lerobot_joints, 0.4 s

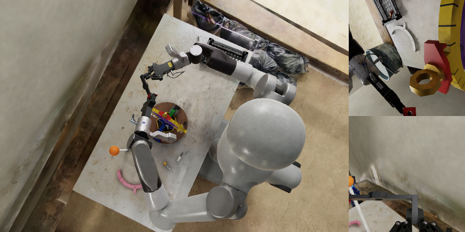R joints 7 26 -3 -99 35 19 38, 516 -126 338, 66 75 0, 74 -65 -18, 9. L joints -52 34 43 -102 44 -47 -46, 449 -31 379, 25 -80 -55, 36 60 -71, 20. Camera 256 127 1434, 6 -12 -99, -91 -42 0
{"right_j1.pos": 7.1, "right_j2.pos": 26.4, "right_j3.pos": -3.1, "right_j4.pos": -98.6, "right_j5.pos": 35.0, "right_j6.pos": 18.5, "right_j7.pos": 38.3, "right_grip.pos": 12, "left_j1.pos": -51.8, "left_j2.pos": 34.2, "left_j3.pos": 43.5, "left_j4.pos": -101.8, "left_j5.pos": 43.9, "left_j6.pos": -47.3, "left_j7.pos": -45.6, "left_grip.pos": 28}

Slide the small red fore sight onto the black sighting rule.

{"right_j1.pos": 7.1, "right_j2.pos": 26.4, "right_j3.pos": -3.1, "right_j4.pos": -98.5, "right_j5.pos": 34.9, "right_j6.pos": 18.5, "right_j7.pos": 38.3, "right_grip.pos": 0, "left_j1.pos": -52.1, "left_j2.pos": 33.5, "left_j3.pos": 43.7, "left_j4.pos": -100.9, "left_j5.pos": 44.4, "left_j6.pos": -47.4, "left_j7.pos": -45.4, "left_grip.pos": 0}
